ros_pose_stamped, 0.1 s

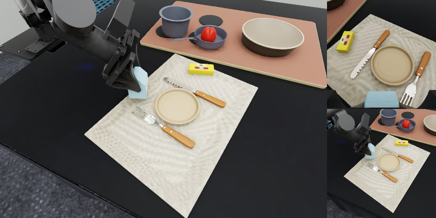R 510 -141 70, 71 29 -64, 37 -93 -1, 43. Camera 702 -392 374, -25 53 -81, 92 40 -2
pose: {position: {x: 0.5103, y: -0.1410, z: 0.0702}, orientation: {x: -0.889, y: -0.167, z: -0.417, w: 0.085}}
gripper: {position: 0.0435}

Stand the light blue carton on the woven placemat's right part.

pose: {position: {x: 0.5026, y: -0.1412, z: 0.1025}, orientation: {x: -0.882, y: -0.174, z: -0.431, w: 0.082}}
gripper: {position: 0.0000}
